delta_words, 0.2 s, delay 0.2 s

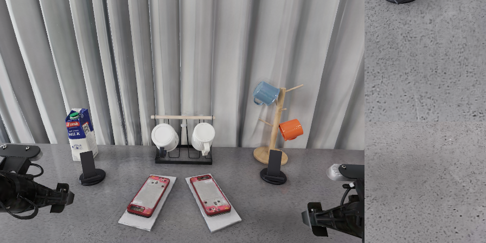R 306 345 319, 0 71 70, 100 0 0, 99. L -300 332 363, 3 71 70, 100 1 -6, 99. Camera 476, 0 39 92, 100 0 0

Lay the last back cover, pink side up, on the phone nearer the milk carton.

R right 0 open 1 L left 14 down 13 near 25 tipnear 1 ccw 2 tipright 1 open 1
